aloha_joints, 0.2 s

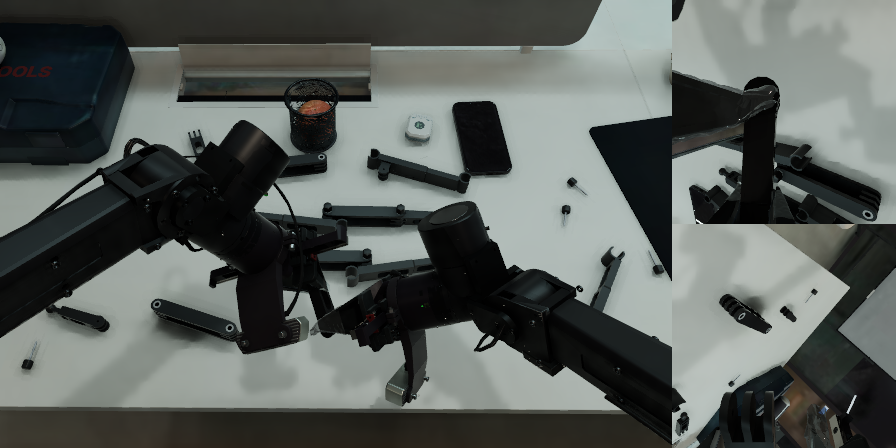R joints 38 85 52 -12 -44 -163, 230 15 153, -3 86 -51, -61 39 69, 36. L joints -36 92 80 -57 23 138, 264 36 171, 2 -51 -86, -6 86 -51, 14. Camera 11 -12 724, 52 4 -85, 6 -100 -1
[-0.621, 1.601, 1.402, -0.988, 0.405, 2.403, 0.16, 0.657, 1.478, 0.911, -0.210, -0.771, -2.837, 0.40]

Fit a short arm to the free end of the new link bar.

[-0.622, 1.596, 1.399, -0.989, 0.412, 2.405, 0.00, 0.617, 1.446, 0.920, -0.284, -0.792, -2.878, 0.42]
